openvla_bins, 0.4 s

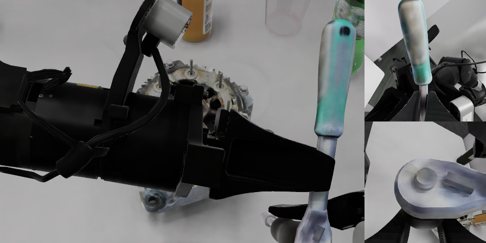R 80 85 447, -77 0 64, 4 -100 4, 25. L 78 28 373, 98 17 3, 1 7 -100, 8. Camera 703, -1 -54 -84

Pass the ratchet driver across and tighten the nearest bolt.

128 128 128 128 128 128 0 127 128 126 128 129 129 0
